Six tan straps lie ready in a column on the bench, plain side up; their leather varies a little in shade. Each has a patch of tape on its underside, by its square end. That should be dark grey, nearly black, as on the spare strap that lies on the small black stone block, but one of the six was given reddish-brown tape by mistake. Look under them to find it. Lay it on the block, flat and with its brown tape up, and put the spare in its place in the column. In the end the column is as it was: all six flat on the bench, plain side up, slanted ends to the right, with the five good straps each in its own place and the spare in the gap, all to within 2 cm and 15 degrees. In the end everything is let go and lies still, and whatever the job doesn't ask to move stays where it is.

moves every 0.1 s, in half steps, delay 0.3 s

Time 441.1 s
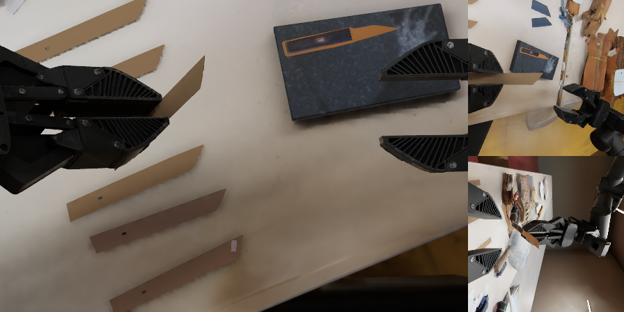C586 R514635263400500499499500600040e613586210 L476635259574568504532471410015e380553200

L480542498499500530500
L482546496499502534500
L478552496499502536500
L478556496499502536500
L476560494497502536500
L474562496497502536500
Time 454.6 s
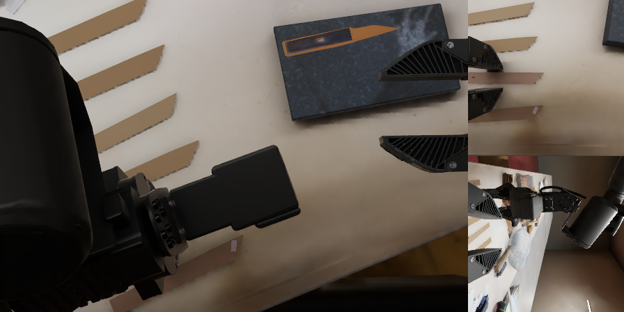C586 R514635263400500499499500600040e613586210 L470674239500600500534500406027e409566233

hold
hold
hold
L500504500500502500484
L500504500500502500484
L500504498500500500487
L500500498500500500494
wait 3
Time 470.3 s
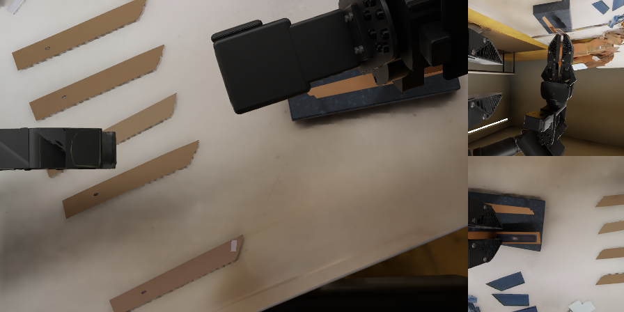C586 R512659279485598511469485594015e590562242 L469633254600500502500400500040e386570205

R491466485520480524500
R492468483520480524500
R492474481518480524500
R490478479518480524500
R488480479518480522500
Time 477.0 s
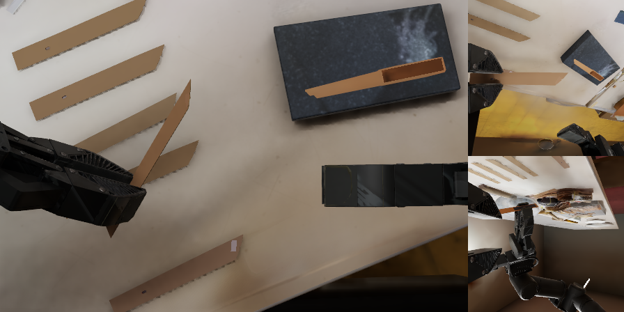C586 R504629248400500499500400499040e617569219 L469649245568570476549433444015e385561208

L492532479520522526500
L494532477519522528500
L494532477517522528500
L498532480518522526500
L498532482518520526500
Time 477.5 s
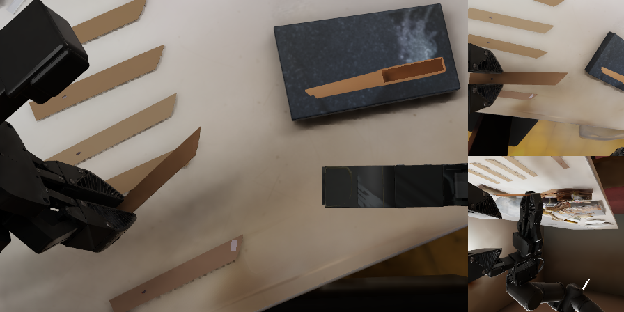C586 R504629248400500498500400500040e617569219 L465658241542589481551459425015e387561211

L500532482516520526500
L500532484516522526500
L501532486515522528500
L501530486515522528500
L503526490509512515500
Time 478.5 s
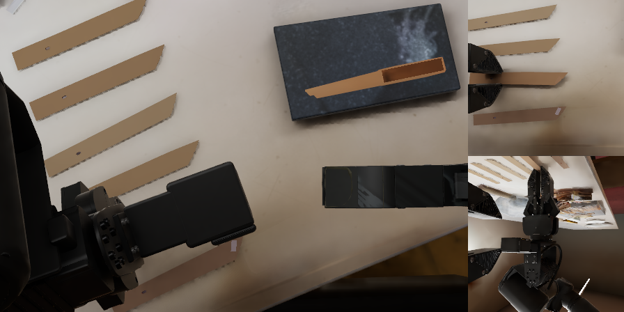C586 R504629248400500498500400500040e617569219 L463673236500600501534501406016e401571224

hold
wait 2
L498484500
L498470500
L502448504500502500515
L502440504502502500515e495458514
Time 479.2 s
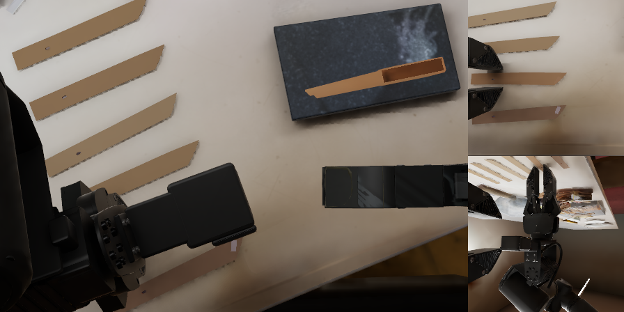C586 R504629248400500498500400500040e617569219 L463673236500600500534500406025e401569225

L503446508504500500511e495454514
L497460506502500500505
L500468504
L500472500
L502476504e501470510
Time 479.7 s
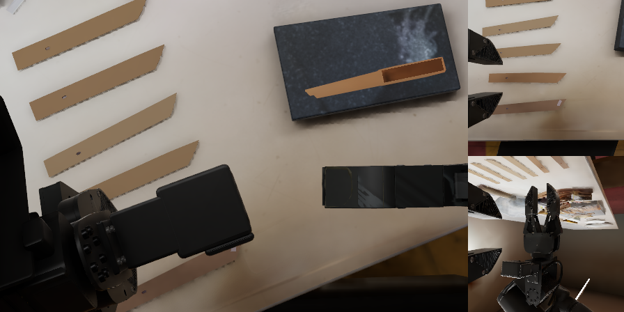C586 R504629248400500498500400500040e617569219 L463661236500600500534500406039e400562227

L502480504e501468510
L498484502
L500486500
L500488498
L500488500
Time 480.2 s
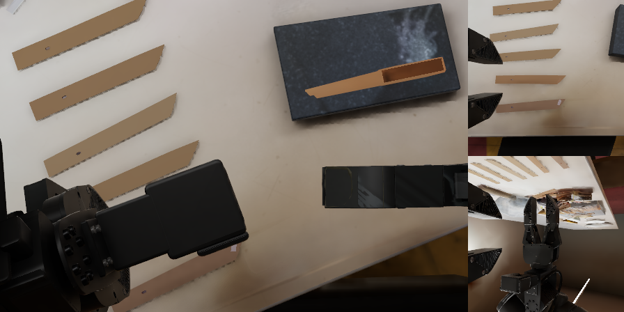C586 R504629248400500498500400500040e617569219 L463655236500600501535500406040e399556228

L500488500e503474508
L500490500e505472509
L500494500
hold
hold
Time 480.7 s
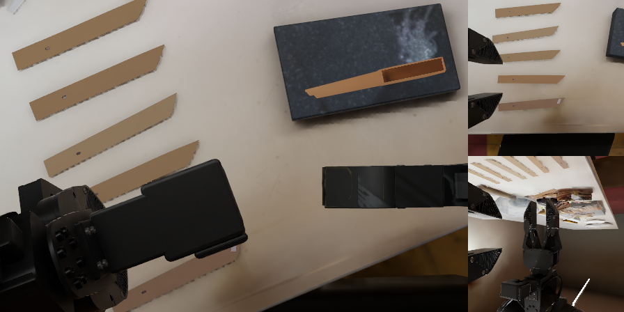C586 R504629248400500498500400500040e617569219 L463652236501600501535501406040e399553228

hold
hold
hold
hold
hold
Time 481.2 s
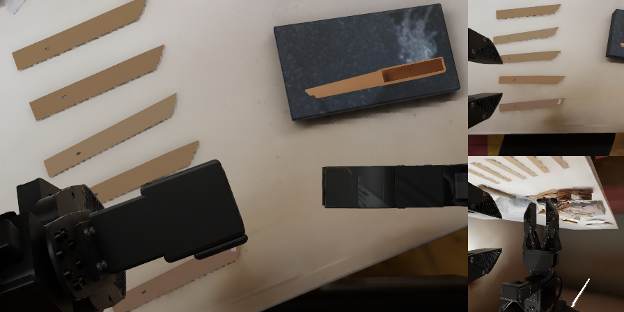C586 R504629248400500498500400500040e617569219 L463652236500600501534501406040e399551229

hold
hold
hold
hold
hold
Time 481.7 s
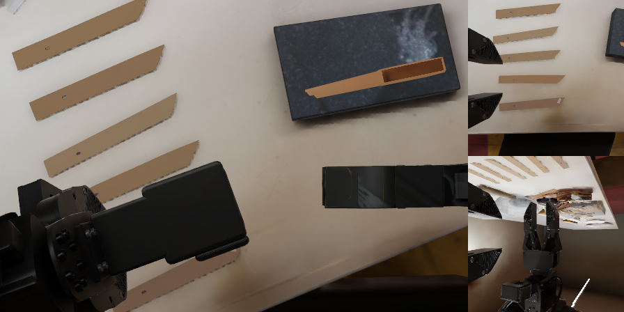C586 R504629248400500498500400500040e617569219 L463652236500600501534501406040e399551229

hold
hold
hold
hold
hold
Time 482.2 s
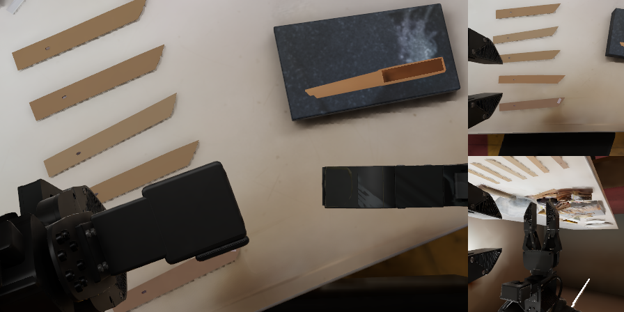C586 R504629248400500498500400500040e617569219 L463652236500600501534501406040e399551229

done
